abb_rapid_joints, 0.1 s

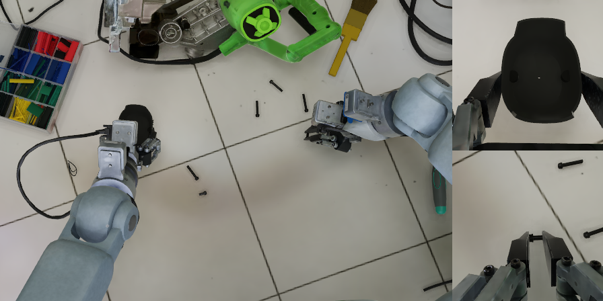R joints -61 44 1 76 3 -11 -46, 374 -268 48, 23 47 -86, 89 -45 -1, 14. L joints 52 -68 18 -76 -37 24 -16, 497 45 49, 62 -27 -74, -39 -92 0, 67. Camera 119 -9 1330, 21 -7 -97, -33 -94 0
T_ROB_R: MoveAbsJ [-60.8,43.9,1.1,76.4,2.8,-11.1,-45.9], vmax, fine, tool0;
T_ROB_R: g_MoveTo 14.0;
T_ROB_L: MoveAbsJ [51.9,-67.8,18.5,-76.0,-36.8,23.8,-16.4], vmax, fine, tool0;
T_ROB_L: g_MoveTo 67.1;

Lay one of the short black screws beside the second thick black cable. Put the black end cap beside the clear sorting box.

T_ROB_R: MoveAbsJ [-58.9,43.0,1.5,73.4,2.6,-11.9,-47.1], vmax, fine, tool0;
T_ROB_R: g_MoveTo 0.0;
T_ROB_L: MoveAbsJ [52.3,-66.7,18.3,-76.0,-36.8,23.0,-15.6], vmax, fine, tool0;
T_ROB_L: g_MoveTo 56.0;
